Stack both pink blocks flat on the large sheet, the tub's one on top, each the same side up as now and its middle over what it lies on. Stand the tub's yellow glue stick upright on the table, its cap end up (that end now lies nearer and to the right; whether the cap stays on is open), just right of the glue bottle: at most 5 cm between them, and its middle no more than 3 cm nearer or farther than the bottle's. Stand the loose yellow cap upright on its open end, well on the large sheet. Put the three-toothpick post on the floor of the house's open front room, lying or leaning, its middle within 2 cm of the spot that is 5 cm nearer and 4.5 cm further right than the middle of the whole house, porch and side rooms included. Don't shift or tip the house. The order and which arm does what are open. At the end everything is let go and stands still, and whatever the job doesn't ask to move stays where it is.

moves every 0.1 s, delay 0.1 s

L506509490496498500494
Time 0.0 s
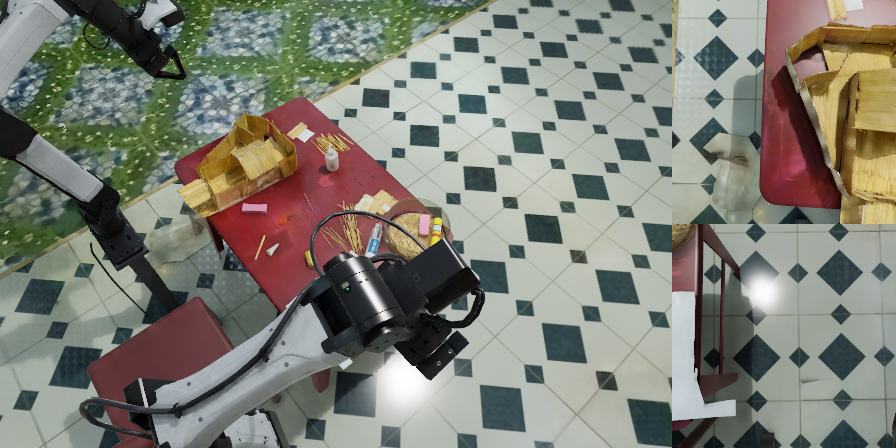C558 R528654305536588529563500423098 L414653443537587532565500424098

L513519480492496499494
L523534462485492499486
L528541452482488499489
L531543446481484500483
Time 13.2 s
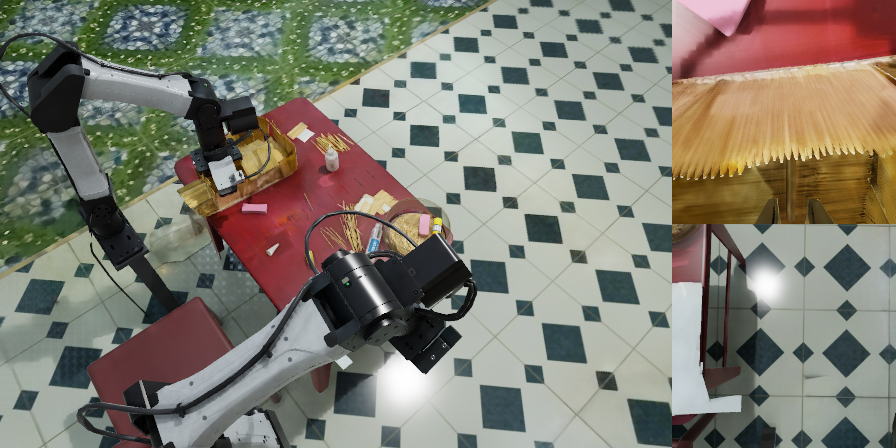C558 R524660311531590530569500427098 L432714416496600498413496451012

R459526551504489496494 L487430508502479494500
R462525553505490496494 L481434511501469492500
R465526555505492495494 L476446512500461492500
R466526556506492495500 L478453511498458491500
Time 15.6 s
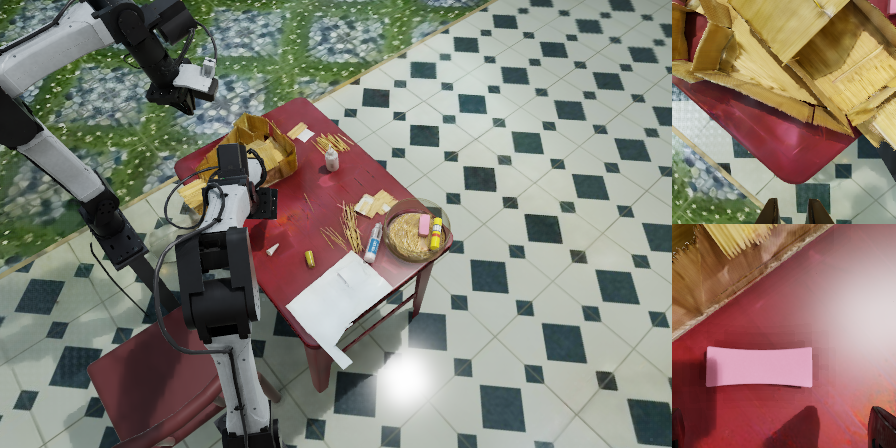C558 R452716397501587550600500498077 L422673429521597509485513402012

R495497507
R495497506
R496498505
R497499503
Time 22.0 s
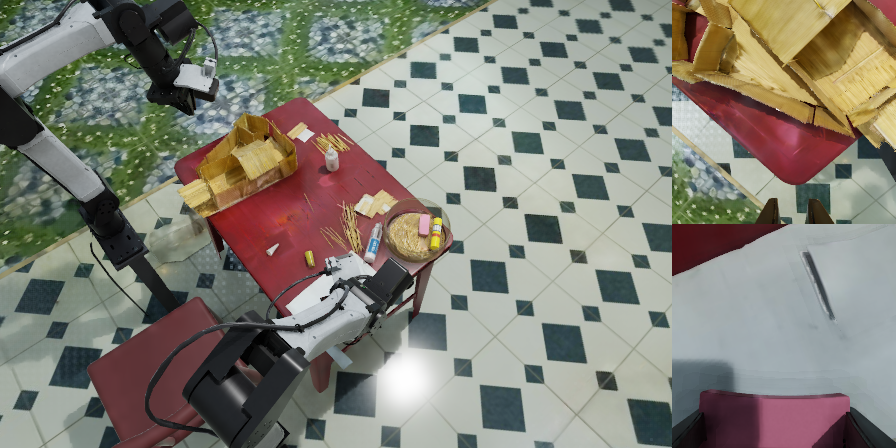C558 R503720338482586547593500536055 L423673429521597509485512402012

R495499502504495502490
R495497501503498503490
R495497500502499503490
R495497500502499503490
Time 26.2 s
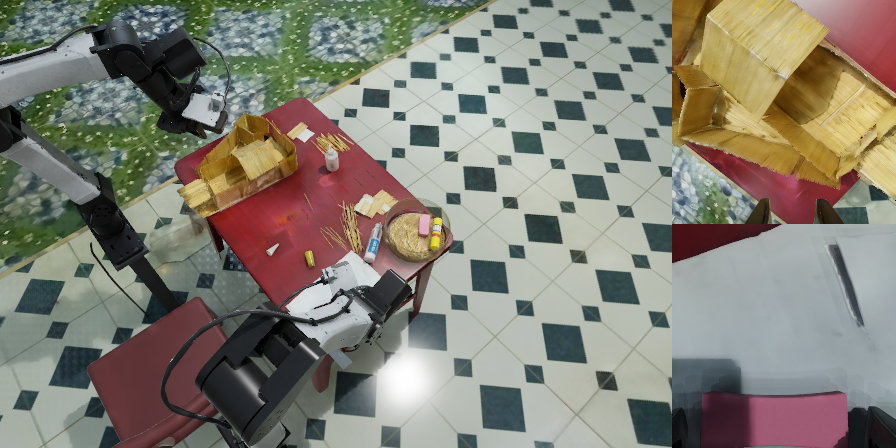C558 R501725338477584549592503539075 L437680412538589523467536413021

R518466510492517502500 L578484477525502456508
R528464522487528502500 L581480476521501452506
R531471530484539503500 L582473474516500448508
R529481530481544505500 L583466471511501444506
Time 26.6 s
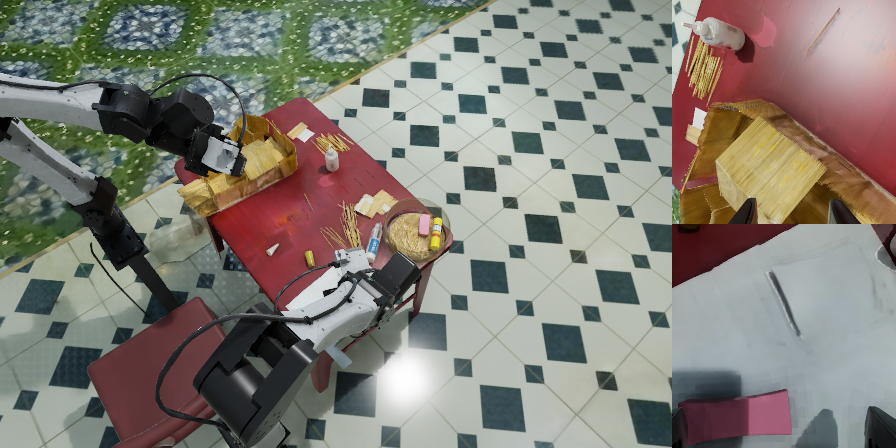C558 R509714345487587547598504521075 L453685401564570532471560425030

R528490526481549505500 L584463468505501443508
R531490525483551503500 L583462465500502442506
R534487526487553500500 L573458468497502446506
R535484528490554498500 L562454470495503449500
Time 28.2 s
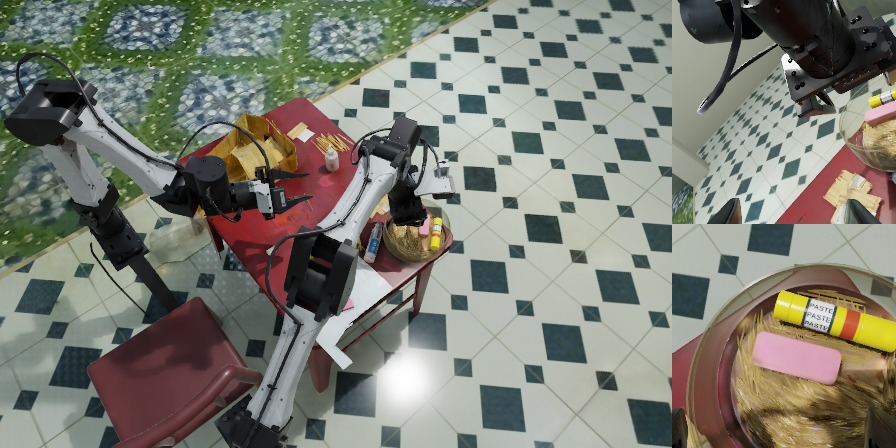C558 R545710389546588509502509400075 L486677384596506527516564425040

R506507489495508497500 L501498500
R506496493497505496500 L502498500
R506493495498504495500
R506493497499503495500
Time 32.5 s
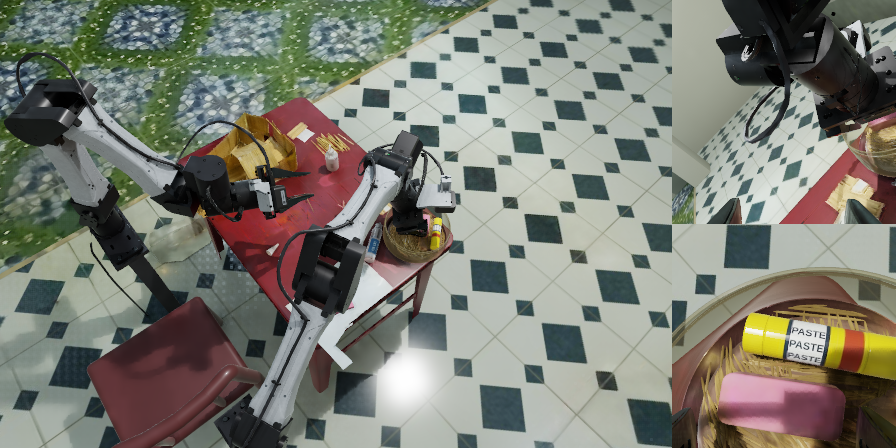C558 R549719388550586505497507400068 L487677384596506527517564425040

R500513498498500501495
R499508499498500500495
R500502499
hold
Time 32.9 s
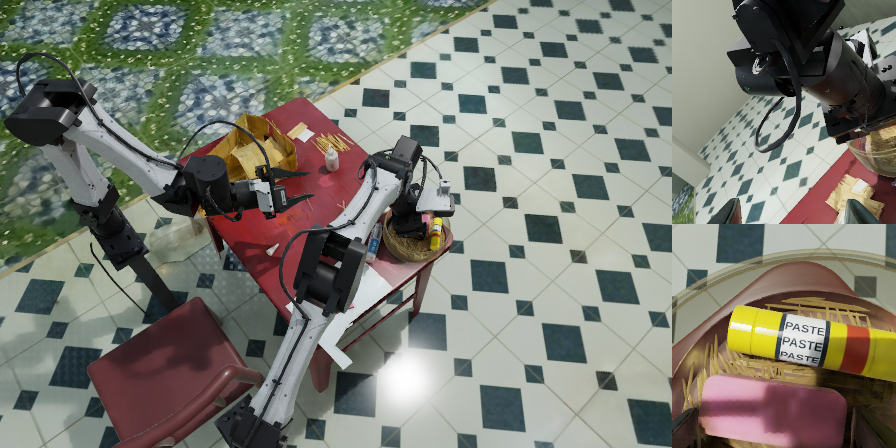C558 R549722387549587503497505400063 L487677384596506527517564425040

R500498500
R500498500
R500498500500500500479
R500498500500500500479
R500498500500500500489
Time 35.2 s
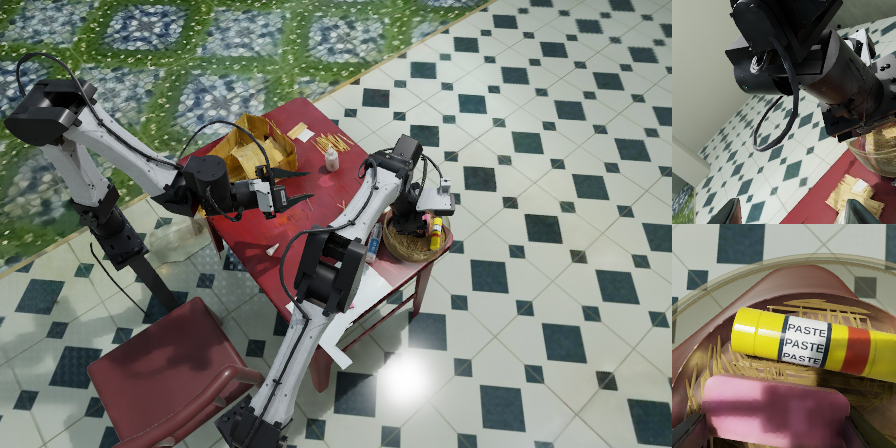C558 R549721387549587503497505400053 L487677384596506527517564425040

hold
hold
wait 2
R499484500503500498490
R497469500504500497490
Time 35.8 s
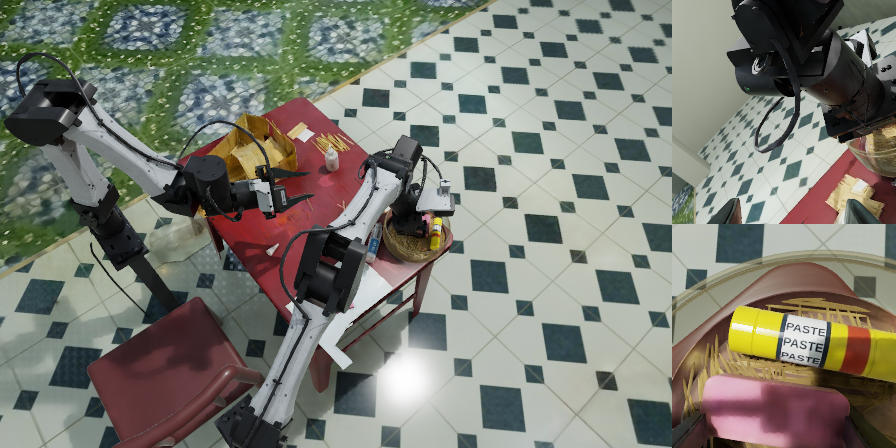C558 R549722387550587503497505400053 L487677384596506527517564425040

R492442497507497496490
R488416495509494495490
R476414486505481498490
R468422481501469501490
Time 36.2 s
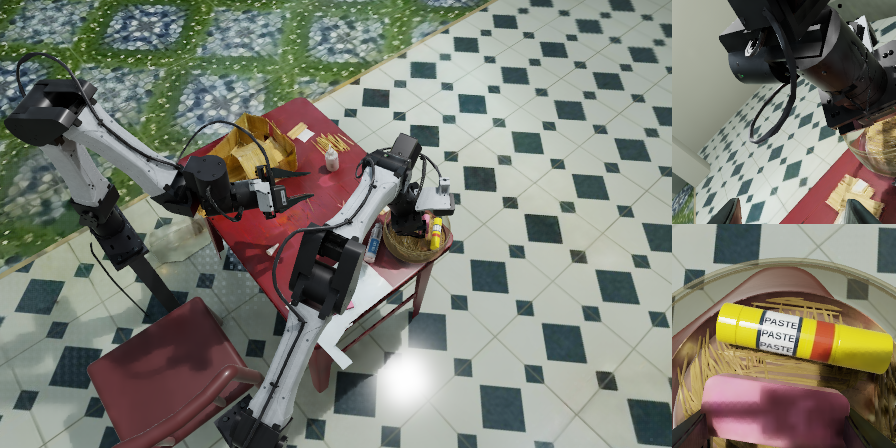C558 R547710384551586506502506400053 L487677384596506527517564425040

R460454474495459506490
R458479477492453508490
R458495478493449509490
R460498478495448509490
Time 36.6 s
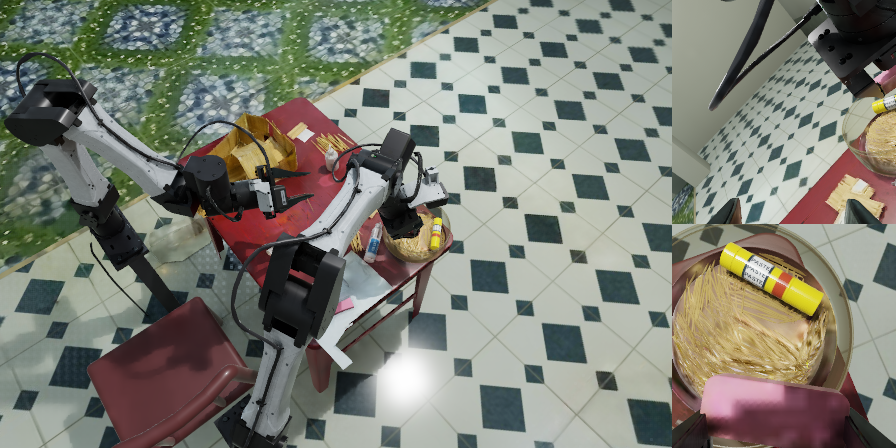C558 R535703372538591514540497409053 L487677384596506527517564425040

R460492479499446507490
R460486483504445505490
R458485484507444504490
R457486483509444504490
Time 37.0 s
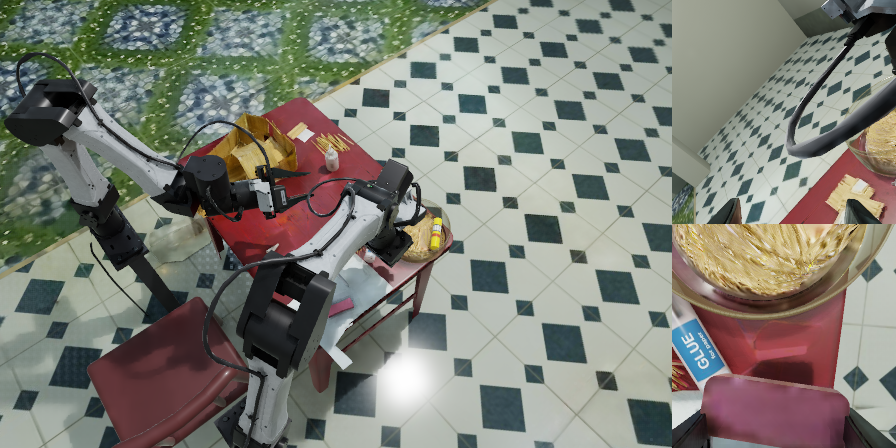C558 R523706360520596521579497439053 L487677384596506527517564425040

R457489482512444502490
R456490481514444502490
R455492481517444500490
R456492482520444499490
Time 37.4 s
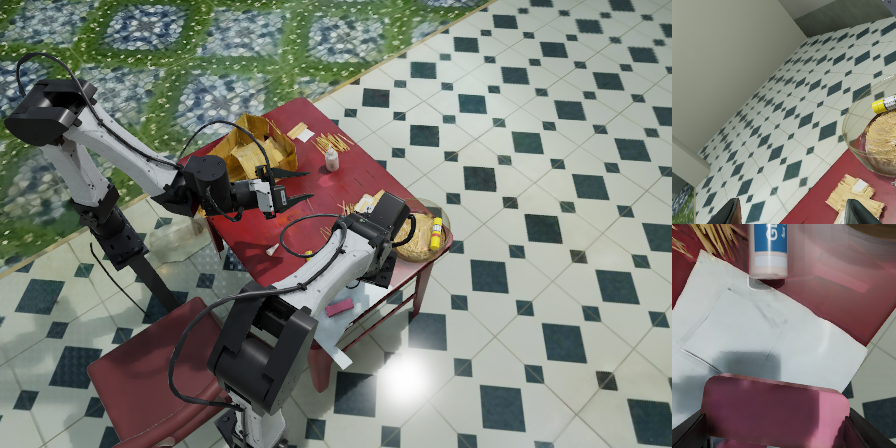C558 R512709348502595530599504484053 L487677384596506527517564425040

R460494487521451499490
R465496492520458499490
R475497501518470499490
R482498506515479499490
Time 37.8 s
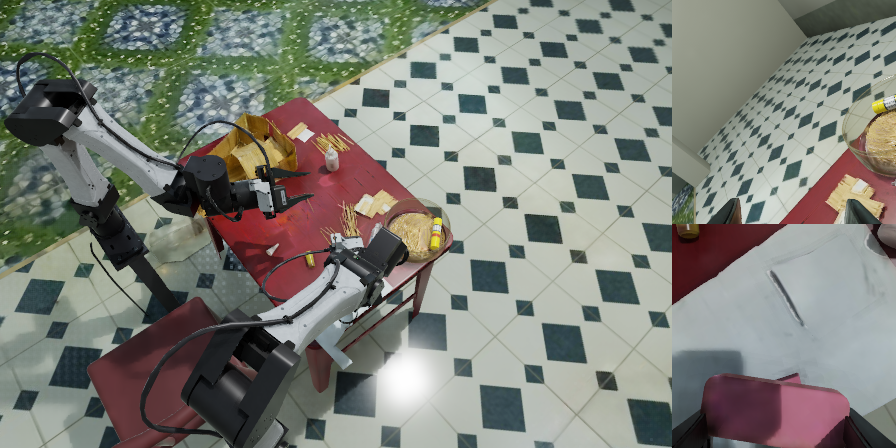C558 R502713340486591539597503526053 L487677384596506527517564425040

R489493510512487500490
R493488511511492501490
R494485511509495501490
R493486509508497502490
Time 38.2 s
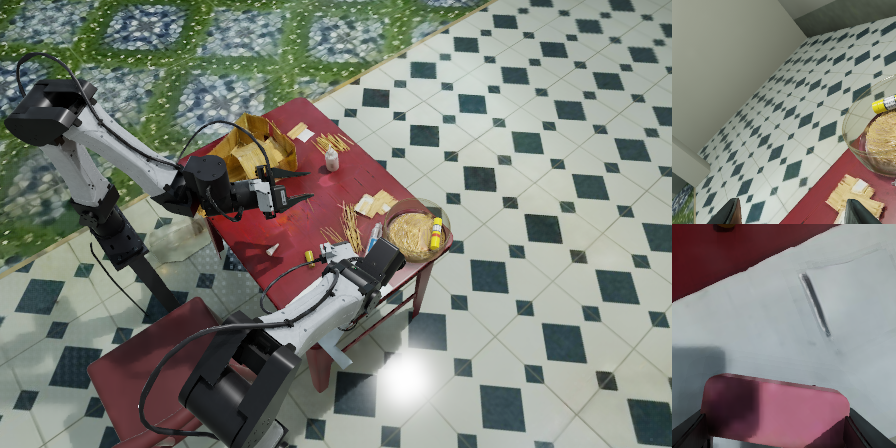C558 R502714341486590541595500532053 L487677384596506527517564425040

R492487507507497503490
R492487507507497503490
R493488506506498503490
R495491504504499502490
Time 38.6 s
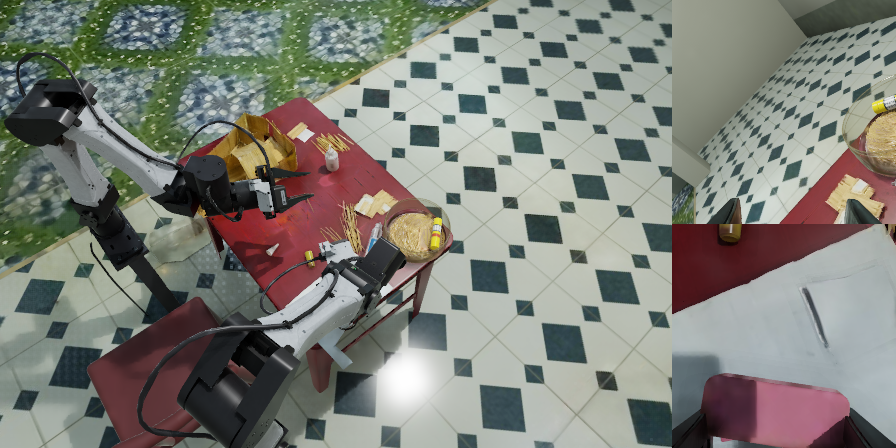C558 R501712343483588545594500534053 L487677384596506527517564425040

R497495502
R498498501
hold
hold
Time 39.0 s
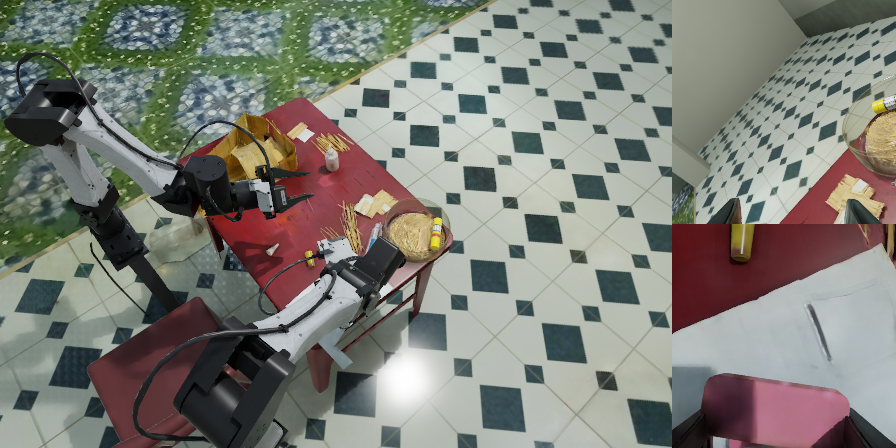C558 R500711343482587547594501535053 L487677384596506527517564425040

hold
R504507493499494500490
R506513486499488499490
R507522483499485500490
R505531483498485501490
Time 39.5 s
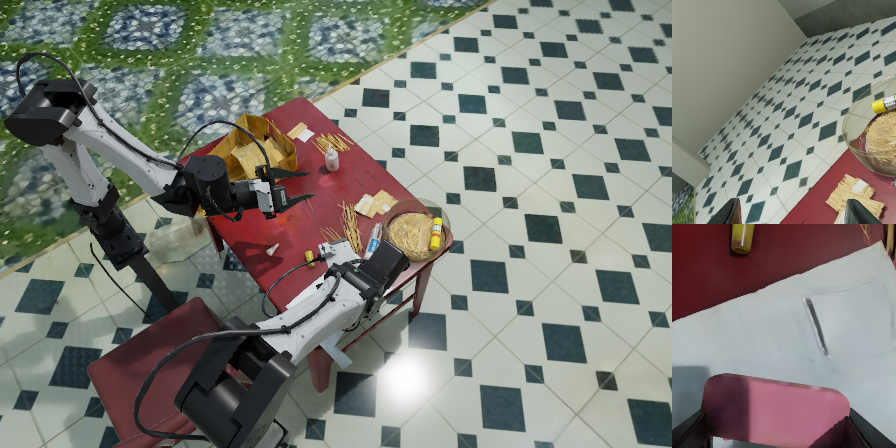C558 R503712341481586547592499540053 L487677384596506527517564425040

R499531488498488501490
R496527492498492501490
R496519497500495501490
R499515500500497501490
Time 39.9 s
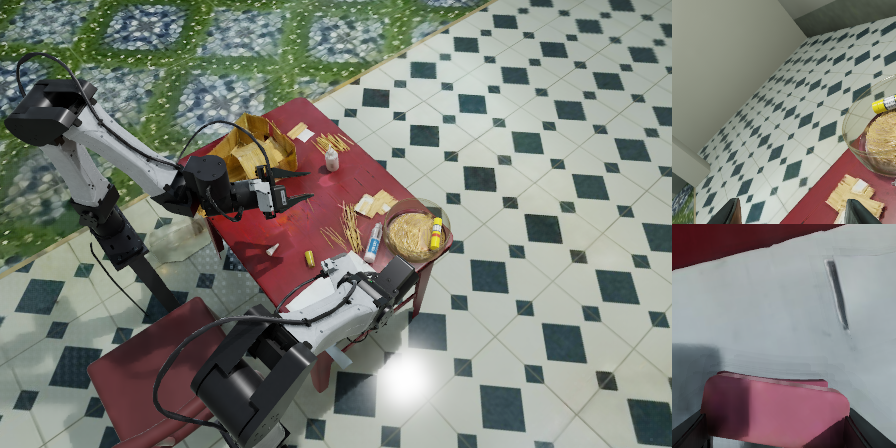C558 R503719338477587544588500548053 L487677384596506527517564425040

R499513499
R499511498
R498510497
R497509496
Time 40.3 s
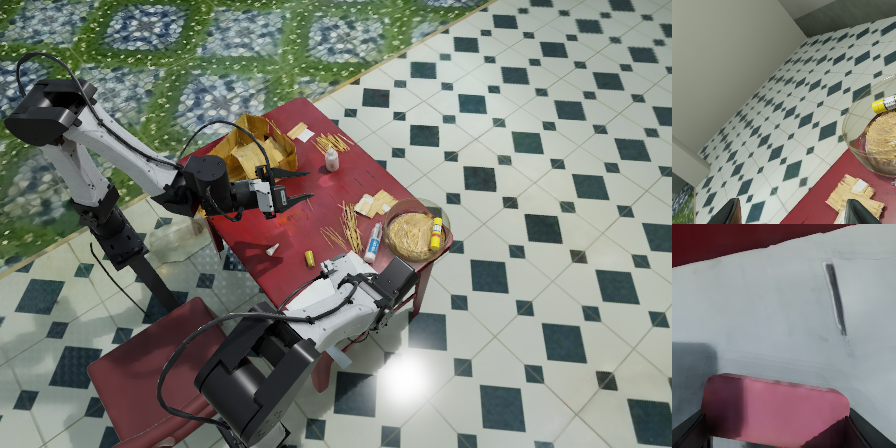C558 R503719339477586545587498549053 L487677384596506527517564425040

R497509496498499502490
R497509496498499502490
R498508496
R499505498
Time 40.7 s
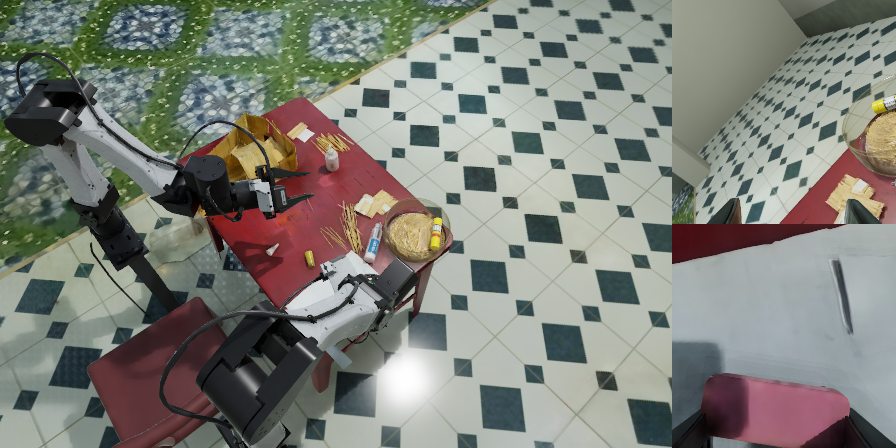C558 R502721338475587543587500550053 L487677384596506527517564425040

R500502499
hold
hold
R500500500500500500519
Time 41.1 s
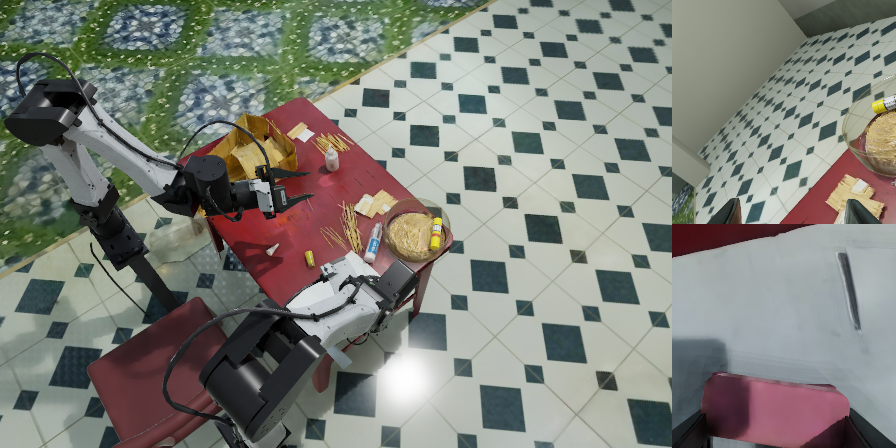C558 R502722338475587543587500550053 L487677384596506527517564425040

R500500500500500500519
R500500500500500500514
hold
R504487499499501500500
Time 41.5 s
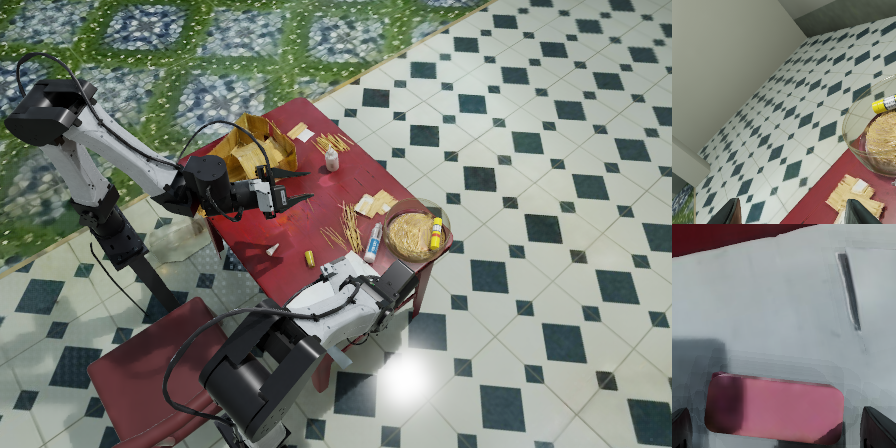C558 R502722338475587543587500550071 L487677384596506527517564425040

R508474498499502500500
R526466516498509496492
R542462533497515492492
R553467546496522490487
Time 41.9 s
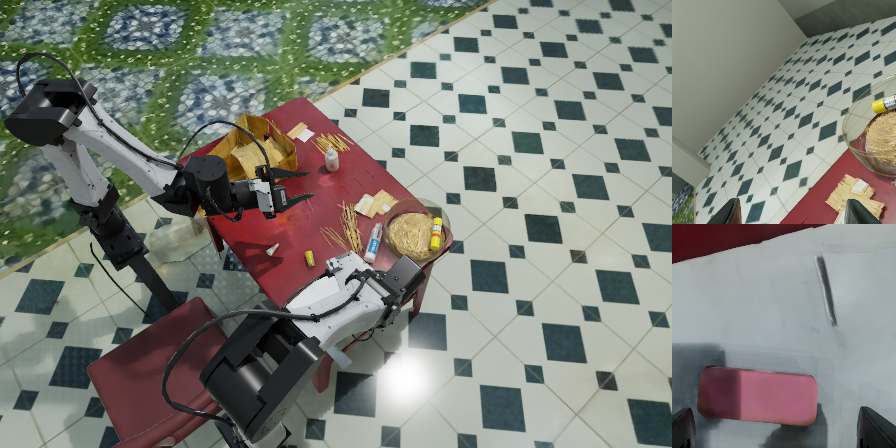C558 R509714342479587545589498545064 L487677384596506527517564425040

R556477549494527491491
R555483548494530492487
R557482548496532492491
R560478549499534491487
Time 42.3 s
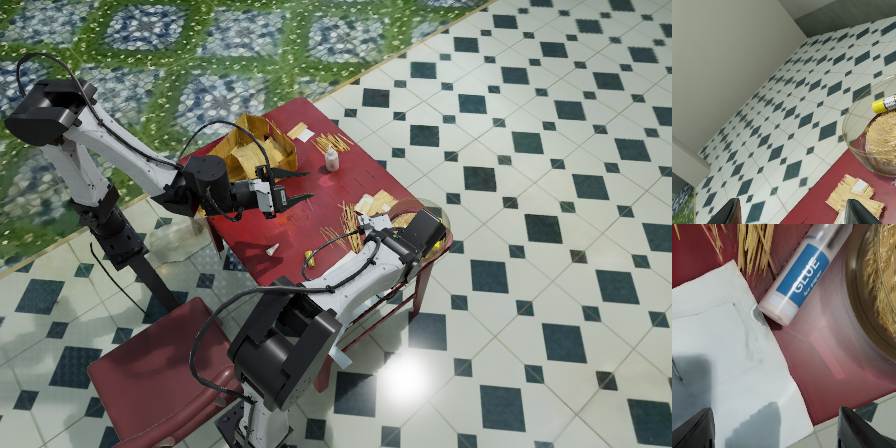C558 R528707361499589545597490520045 L487677384596506527517564425040

R561476550501535491491
R561484550504535491488
R560491550505534491492
R548507538505527493494
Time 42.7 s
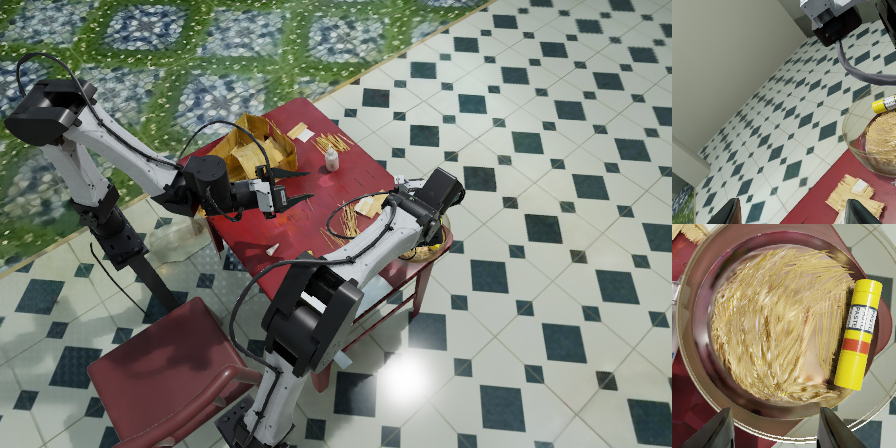C558 R545705377519587545598483491031 L487677384596506527517564425040

R539517529504521494500
R525516517503514495500
R519509514504509495500
R515496513505506494500
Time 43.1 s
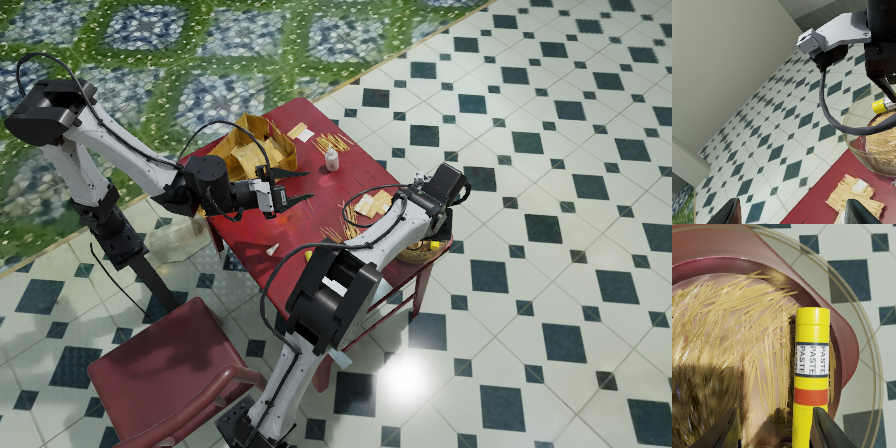C558 R550714380523588541597483481030 L487677384596506527517564425040

R513489512505505494500
R510489509504504494500
R509490508503504495500
R509491507503503495500
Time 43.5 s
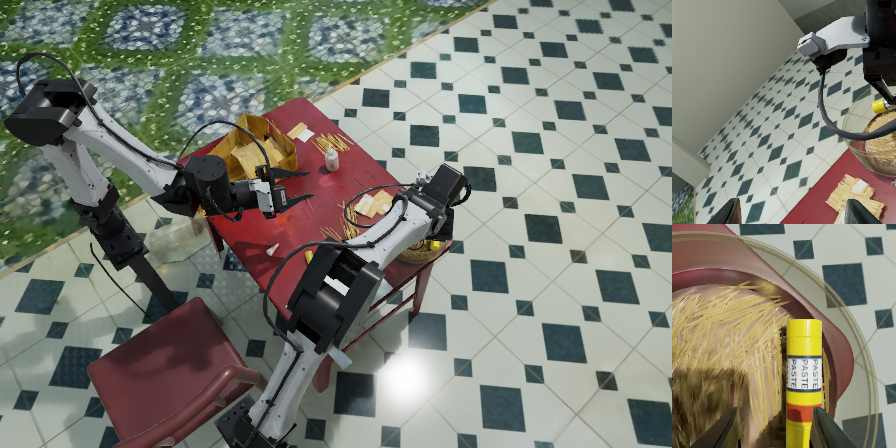C558 R552713381525587543596482480030 L487677384596506527517564425040

R508491507502503495500
R507492506502503496500
R504493506502502497500
R502495505
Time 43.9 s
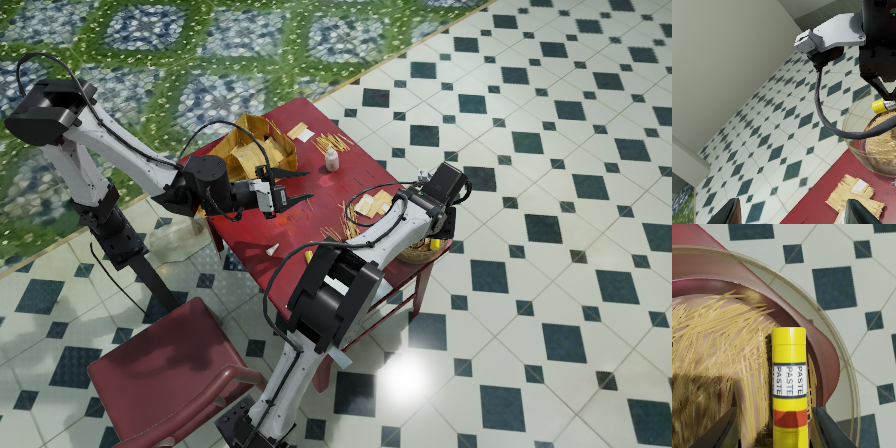C558 R553712382529585543595479477030 L487677384596506527517564425040

R501498503
hold
hold
hold
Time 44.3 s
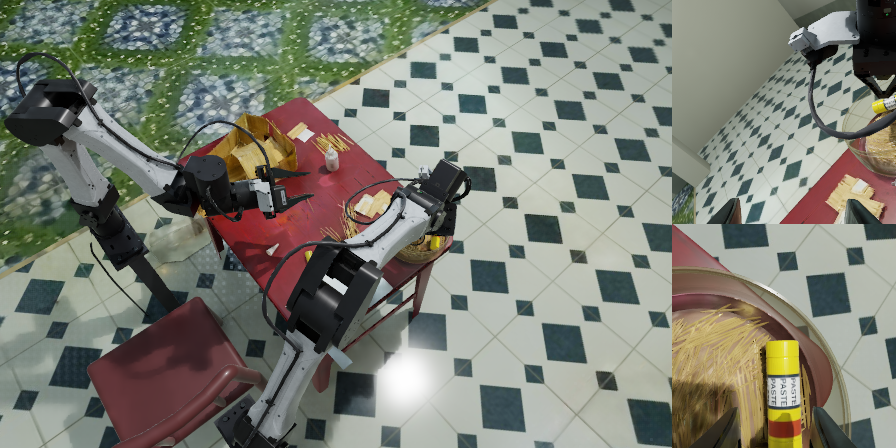C558 R554711383530584544595479476030 L487677384596506527517564425040

R499502499
R499502499
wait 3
R502509500500500499500
R505517501501500498500
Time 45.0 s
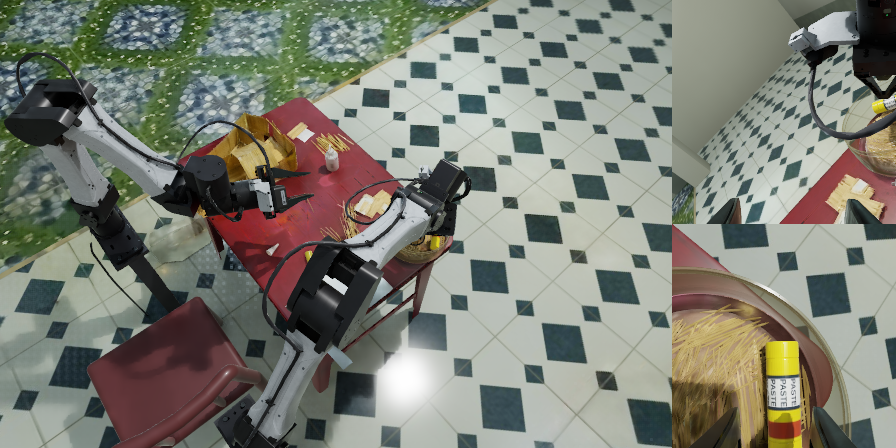C558 R554711383530584544595478476030 L487677384596506527517564425040

R507525502
R508532501501499499500
R507528501
R505521501
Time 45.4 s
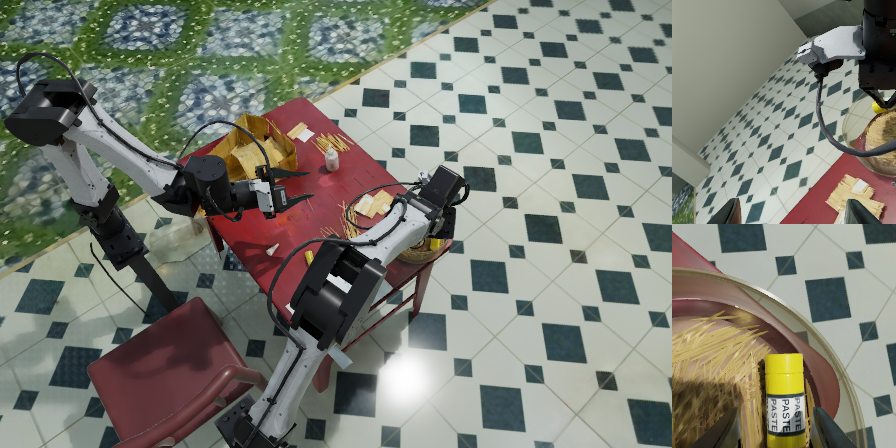C558 R555719385531583545594478476030 L487677384596506527517564425040

R504511501
R503508500
R502508498
R501508497
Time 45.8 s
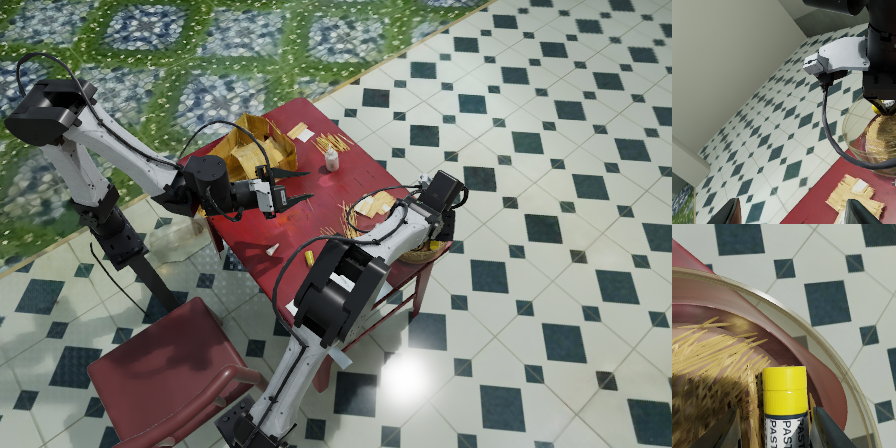C558 R556720386532582547594477476030 L487677384596506527517564425040

R500507497
R500507496
R500507496
R500507496
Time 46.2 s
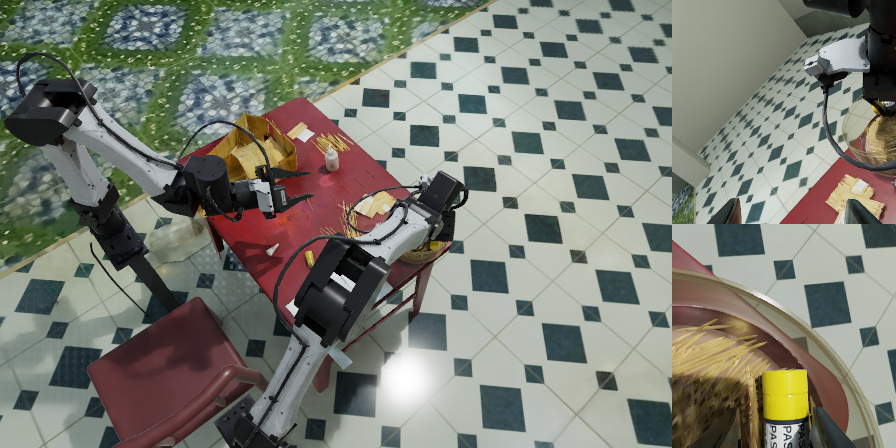C558 R556721386532582547594477476030 L487677384596506527517564425040

R500505497
R500503498
R499503498
R499503498499501500478
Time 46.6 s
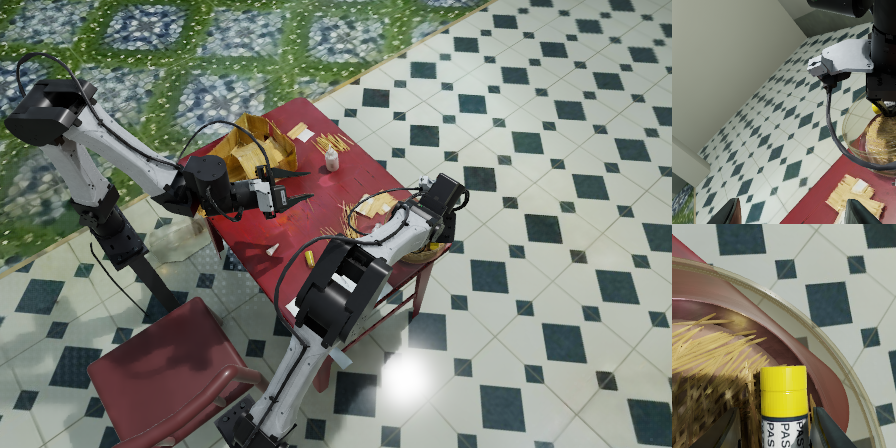C558 R556721385531582547595477477030 L487677384596506527517564425040

R499503498499501500478
R499502498499501500488
R499501498499501500491
R499502498499501500491
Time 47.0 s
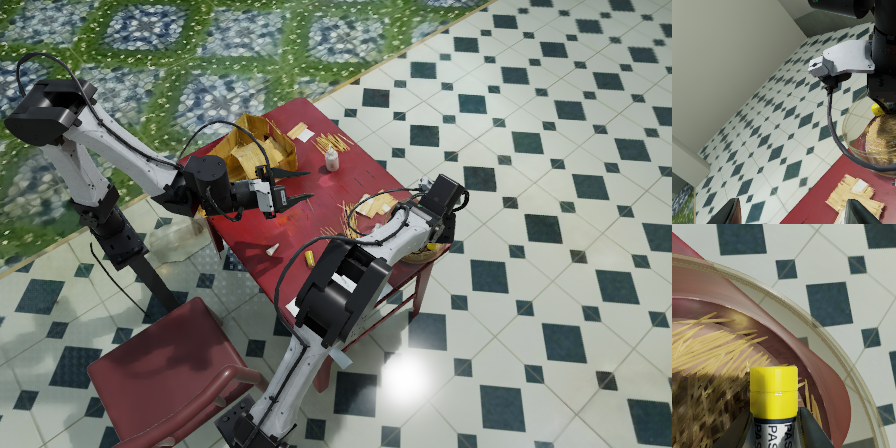C558 R556721385531582547595477477018 L487677384596506527517564425040

R499502498499500500491
R499501499
R499501498
R499501498
R499501498
R499501499
R499501499
R499501499
R499501498
R499501498
R499501499
R499501499
R499501499
R499501499
R499501499
R499501499
R499501499
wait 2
R499501499
R499501499
hold
R499487499
R499473499
R490450500502503507490
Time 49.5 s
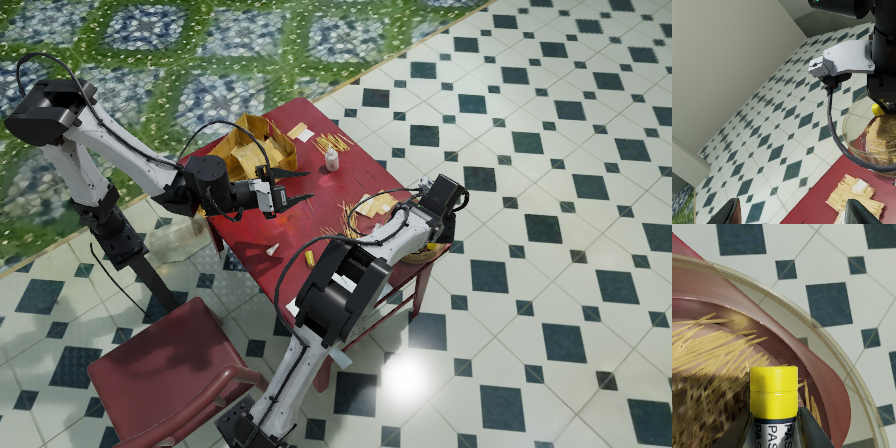C558 R556721385530584546595478477018 L487677384596506527517564425040

R482430502505506512490
R469423509511511521490
R460421515517516527490
R448429518518519533490
